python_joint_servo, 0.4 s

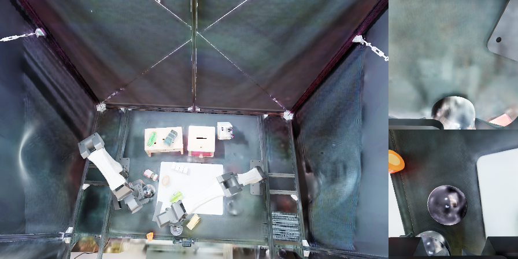R joints 30 136 117 -55 -2 39, -247 45 22, -15 22 -96, 96 -19 -19, 26. L joints -56 67 34 -57 -8 105, -96 228 31, 8 -11 -99, 93 37 4, 73. Camera -277 -31 1345, 39 1 -92, 2 -100 0
right.servo_j([0.522, 2.377, 2.035, -0.965, -0.034, 0.680])
right.gripper.move(0.026)
left.servo_j([-0.979, 1.173, 0.595, -0.993, -0.135, 1.834])
left.gripper.move(0.073)

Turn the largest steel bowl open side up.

right.servo_j([0.520, 2.350, 2.104, -1.050, -0.045, 0.688])
left.servo_j([-0.963, 1.194, 0.532, -0.874, -0.133, 1.850])
left.gripper.move(0.074)
